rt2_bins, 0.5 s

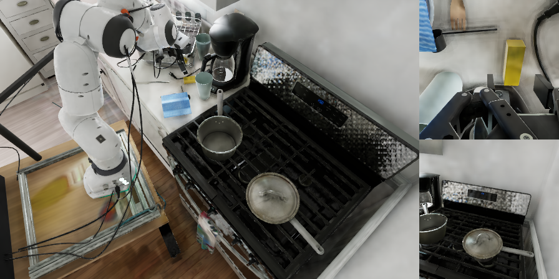R 493 344 107, 22 -9 -97, 28 96 -2, 51. Camera 132 -601 976, 26 48 -84, 88 -47 0

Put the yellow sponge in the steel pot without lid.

0 128 131 124 128 125 130 105
